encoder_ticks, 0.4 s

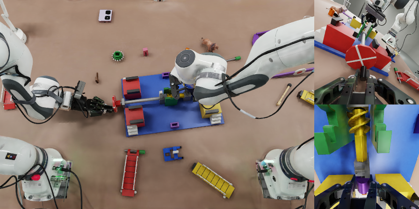R joints 17 22 34 -128 -33 132 -21, 331 -162 56, 4 -25 -97, 99 14 0, 33. L joints -12 26 2 -155 -94 109 147, 252 257 36, -10 -94 -34, -85 -10 52, 17. Camera -94 15 1027, 35 1 -94, 1 -100 -1
2238,2295,2439,592,1669,3545,1809,33,1916,2339,2069,281,974,3289,3726,17

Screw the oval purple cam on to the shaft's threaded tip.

2238,2296,2439,595,1671,3540,1807,0,1902,2341,2056,286,937,3300,3728,0
